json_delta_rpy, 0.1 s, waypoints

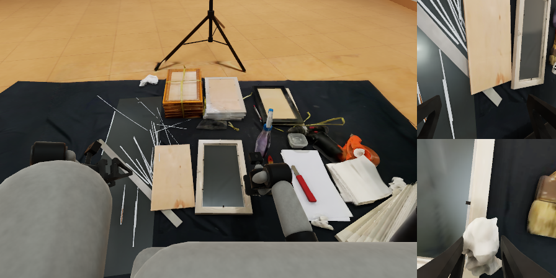R 476 -115 70, 41 6 -91, 10 -99 -2, 34. L 450 343 164, 38 -56 -74, 5 -79 62, 89. Base. Camera 64 60 745, 70 -1 -71, 0 -100 1

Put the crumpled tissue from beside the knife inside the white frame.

{"right": {"position": {"x": 6.6, "y": 13.5, "z": 0.9}, "rotation": {"roll": -0.1, "pitch": -0.6, "yaw": 1.3}, "grip": 0.20}, "left": {"position": {"x": 0.3, "y": 0.5, "z": -0.1}, "rotation": {"roll": 0.9, "pitch": -0.3, "yaw": -0.1}, "grip": 1.00}}
